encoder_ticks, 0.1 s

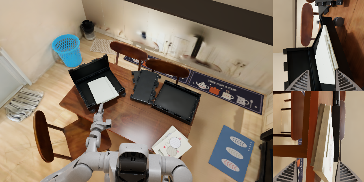R joints -128 -2 -9 -96 -77 -13 -62, 78 -258 22, 95 -21 -23, 22 -5 97, 74. L joints 97 53 7 -155 66 52 -25, 454 273 215, 93 5 -37, -37 -2 -93, 46. Camera -142 -9 1416, 54 1 -84, 6 -100 2
594,2024,1946,960,1173,1904,1346,74,3154,2647,2123,287,2796,2637,1762,46

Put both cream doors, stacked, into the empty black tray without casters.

613,2024,1948,958,1171,1901,1357,75,3154,2647,2123,287,2796,2637,1762,48
